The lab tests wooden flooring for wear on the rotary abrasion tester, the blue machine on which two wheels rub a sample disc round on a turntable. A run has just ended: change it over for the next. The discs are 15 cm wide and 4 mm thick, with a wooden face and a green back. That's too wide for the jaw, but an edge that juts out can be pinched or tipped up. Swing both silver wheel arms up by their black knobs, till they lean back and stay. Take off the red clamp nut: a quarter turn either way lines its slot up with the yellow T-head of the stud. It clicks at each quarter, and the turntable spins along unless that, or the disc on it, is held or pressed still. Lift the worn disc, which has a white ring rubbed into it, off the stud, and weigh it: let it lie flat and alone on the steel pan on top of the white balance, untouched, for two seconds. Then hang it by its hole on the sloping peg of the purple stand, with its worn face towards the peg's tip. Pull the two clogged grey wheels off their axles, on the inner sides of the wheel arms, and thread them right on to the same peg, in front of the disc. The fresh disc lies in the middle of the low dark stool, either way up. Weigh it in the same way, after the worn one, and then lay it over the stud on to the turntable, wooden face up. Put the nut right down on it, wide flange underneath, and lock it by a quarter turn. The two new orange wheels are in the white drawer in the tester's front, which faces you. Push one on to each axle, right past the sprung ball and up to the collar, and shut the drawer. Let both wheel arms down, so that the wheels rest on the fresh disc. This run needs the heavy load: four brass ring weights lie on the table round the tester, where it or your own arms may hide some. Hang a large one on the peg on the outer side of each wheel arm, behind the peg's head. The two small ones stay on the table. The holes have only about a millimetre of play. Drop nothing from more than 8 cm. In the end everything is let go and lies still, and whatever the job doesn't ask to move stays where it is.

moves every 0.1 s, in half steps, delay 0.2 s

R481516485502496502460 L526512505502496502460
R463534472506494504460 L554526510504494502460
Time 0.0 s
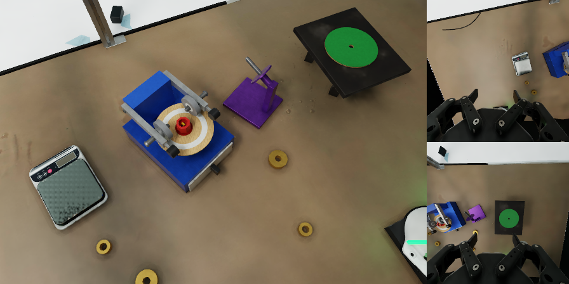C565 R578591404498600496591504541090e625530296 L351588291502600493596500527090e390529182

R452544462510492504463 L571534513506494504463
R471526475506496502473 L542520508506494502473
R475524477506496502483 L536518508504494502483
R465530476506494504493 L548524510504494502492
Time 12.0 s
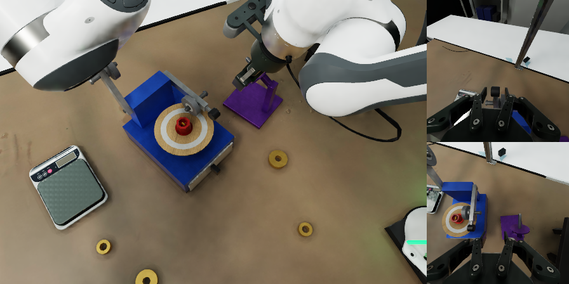C565 R518644358475594523569500572050e620528283 L433622361454578543569500572050e411555224

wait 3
R479506479 L510482490
R460512458 L521464479
R444516445 L527452469
R467510474 L515472479
R471508479 L503498470502504490500
R462512464 L498512454505508482500
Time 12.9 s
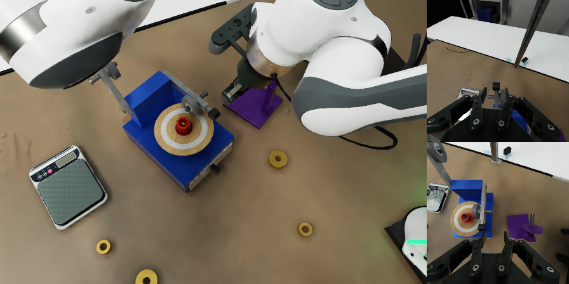C565 R511646350475594523569501572050e617529284 L437614357455578544570500572050e411551220

R445516443 L497504434507510480500
R467510470 L500500456502504490500
R492502500 L504510458503506488500
R504500508 L502516450505508480500
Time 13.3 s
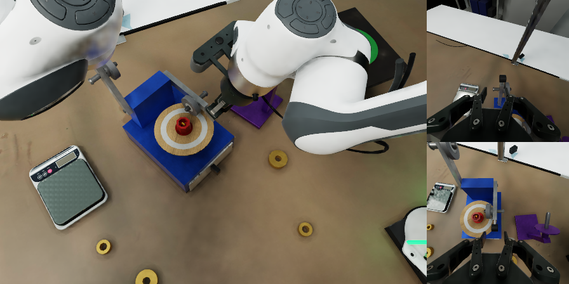C565 R503648342475594523569501572050e614530286 L437614347465580548573491568050e406541210

L493512434507510478500
L492502456505506488500
L505506472502506492500
L507510474502504490500
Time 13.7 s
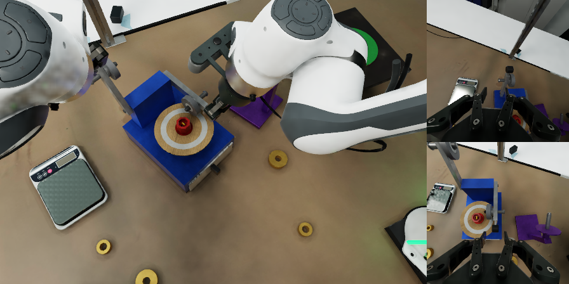C565 R502648342475594523569501572050e614530286 L437616337477582553575480564050e403534198

L497506468503504488500
L495500474502504492500
L501502482502504494500
L501504486502502494500
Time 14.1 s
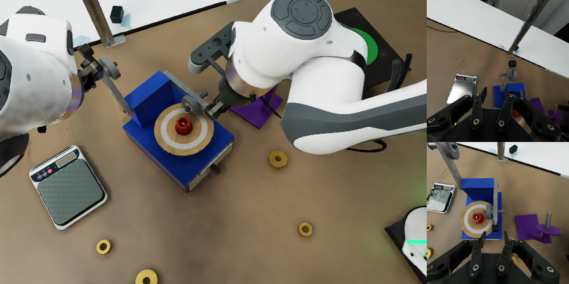C565 R502648342475594523569500572050e614530286 L437618331485582555575474561050e402531192

L499502486502502494500
L497500486500502496500
L501502486500502496500
L500502490500502496500
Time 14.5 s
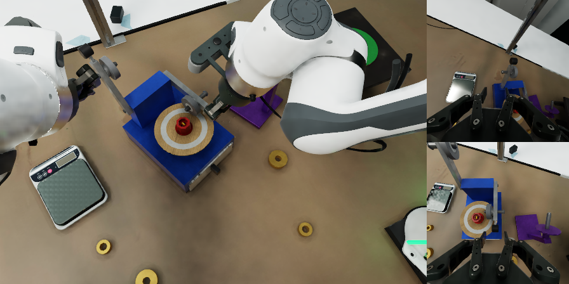C565 R502648342475594523569500572050e614530286 L437618328489582556575470559050e401530188

L498500494
hold
hold
hold
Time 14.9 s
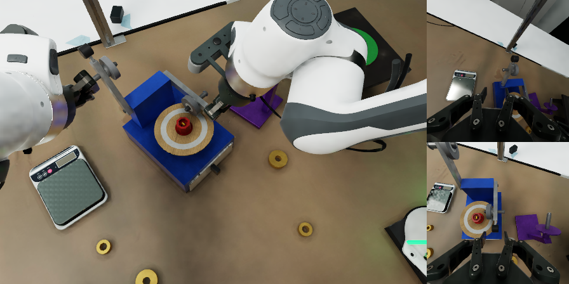C565 R502648342475594523569500572050e614530286 L437619326491582556575469558050e401529185

hold
R494520506
R488542509
R481556513
R481552513
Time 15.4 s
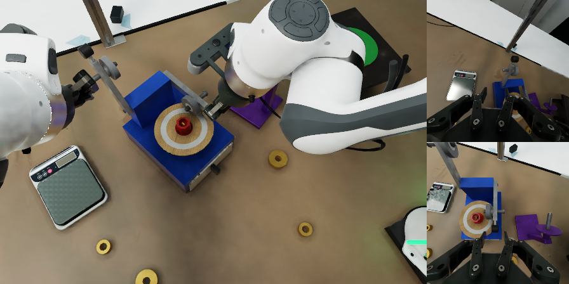C565 R502651343475594523569500572050e612531288 L437618326491582556575469558050e401529185

R488530509
R492516504
R496504502500500500460
R498500500500500500460
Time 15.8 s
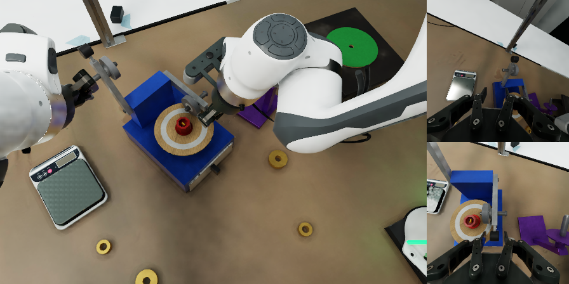C565 R499660345475594523569500572050e606534296 L437618326491582556575469558050e401529185

R500500500500500500460
R500500498500500500463
R500500498500500500472
R500500500500500500477
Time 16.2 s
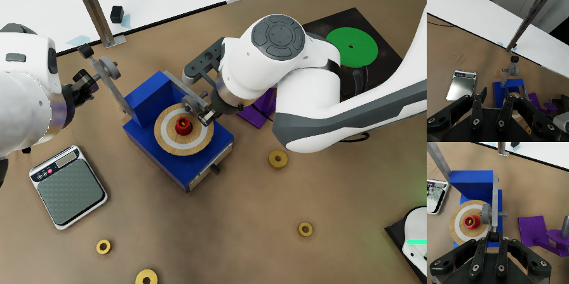C565 R499661345475594523569500572026e606535296 L437618326491582556575469558050e401529185

R500500500500500500477
R500500500500500500477
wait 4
R498470502502500502490 L504508500494508490480
R496440504506500504490 L508518500487516481480
R496434504506500506490 L504518500487514481482
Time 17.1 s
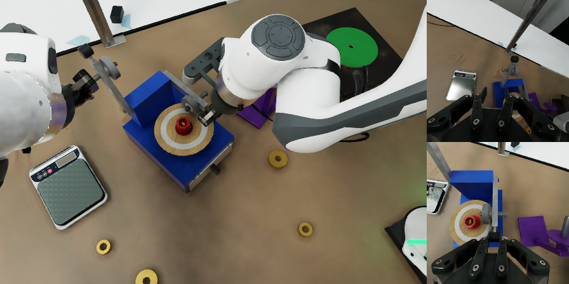C565 R499660345475594523569500572023e606534295 L438618326492583556575468558049e401529186

R490438510506500506490 L506516500487512483492
R487448511502500504490 L516512497485516481500
R487448511504500504490 L508512498487514483500
R479442519504500506490 L504514500489512483500
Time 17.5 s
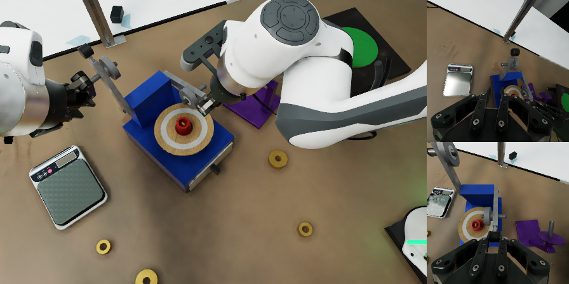C565 R497648346472592527569500572023e611532290 L439622326509588547577464553030e401530187

R479450519504500506490 L512516497487516481500
R479452519504500506490 L510514498487514481500
R473452525504500506490 L506516502489512481500
R471456527504500504490 L512520499489516479500
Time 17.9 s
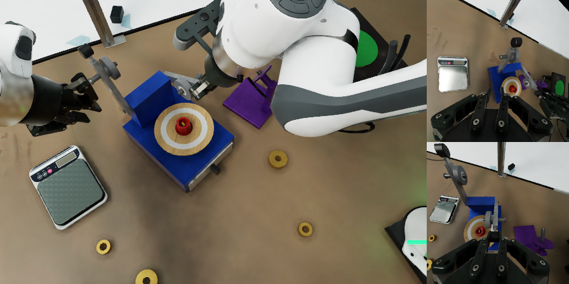C565 R493637350469590530569500572023e612531288 L441626325525590537577459549030e400531191

R471458527504500504490 L512518499491514482500
R469464531504500504490 L508518502491514482500
R462464534506500506490 L516520499489516479500
R464466532506500506490 L512520501493514482500
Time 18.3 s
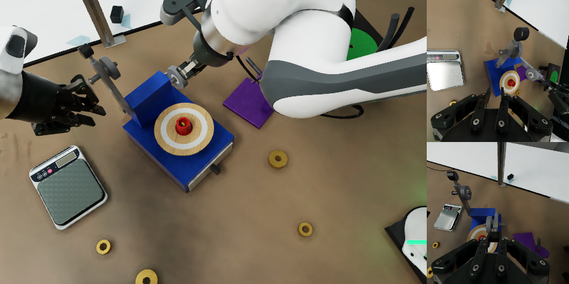C565 R488628355466588533569500572023e612531289 L443630325540588527576452545030e397533197

R464474534504500504490 L508526504495512482500
R460476538504500504490 L518528499495516476500
R460478538504500504490 L514526501497514478500
R458486538506500504490 L508532506501510478500
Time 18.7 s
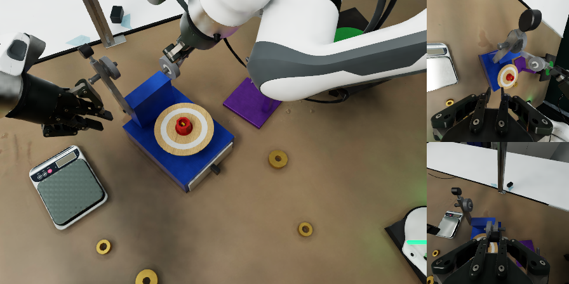C565 R481622362462586536569500572023e609533293 L446635325554582517573444540030e394536203

R456488542506500506490 L520534499503510476500
R460490538506500506490 L518532499501508478500
R458498540504500504490 L512536503505506478500
R456502542506500504490 L518530503511506474500
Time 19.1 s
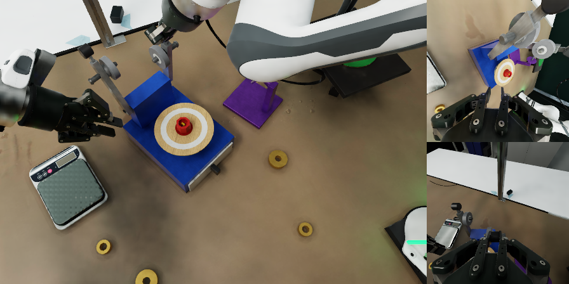C565 R472619371459583539569500572023e603537299 L449643325569572511565432534030e390541210

R458504540504500504490 L516534499509502478500
R458510540504500504490 L512534501511498478500
R458514540504500504490 L514522503515496475500
R460516538506500506490 L510526500511496478500
